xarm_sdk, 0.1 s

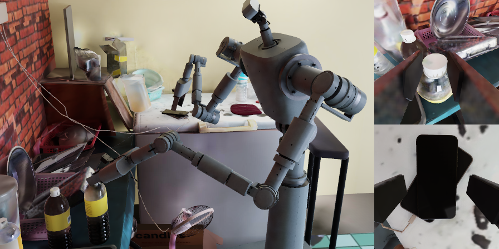R 254 -825 207, 23 -19 -95, -62 -78 1, 88. L 811 113 281, 67 -52 -54, -61 -79 0, 33. Base. Head -29 49. Camera 868 1393 930, -27 -90 -34, -96 29 0
right.set_servo_cartesian([253.9, -825.4, 206.8, 179.5, -17.6, -38.2])
right.set_gripper_position(850)
left.set_servo_cartesian([810.7, 112.6, 281.1, -179.9, -57.6, -37.8])
left.set_gripper_position(316)
base.move(0.0, 0.0, 0.0)
head.move(-29.0, 48.9)

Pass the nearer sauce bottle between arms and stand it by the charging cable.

right.set_servo_cartesian([254.1, -825.4, 206.8, 179.5, -17.6, -38.2])
right.set_gripper_position(848)
left.set_servo_cartesian([804.6, 109.5, 283.7, -179.0, -57.1, -39.7])
left.set_gripper_position(174)
head.move(-29.0, 49.0)
